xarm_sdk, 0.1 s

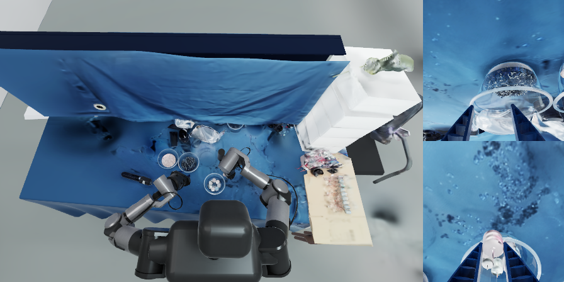R 374 -71 113, 0 2 -100, -85 -53 -1, 23. L 371 173 112, 45 -22 -87, 43 90 -1, 40. Camera 72 7 1363, 38 1 -92, 1 -100 0
right.set_servo_cartesian([373.9, -71.1, 112.7, -179.4, 0.8, -57.9])
right.set_gripper_position(190)
left.set_servo_cartesian([370.7, 173.2, 112.1, -179.5, 29.7, 154.9])
left.set_gripper_position(333)

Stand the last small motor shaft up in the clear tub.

right.set_servo_cartesian([330.3, -16.0, 103.5, -179.9, 0.7, -46.1])
right.set_gripper_position(104)
left.set_servo_cartesian([370.6, 173.2, 112.0, -179.6, 29.7, 155.0])
left.set_gripper_position(337)
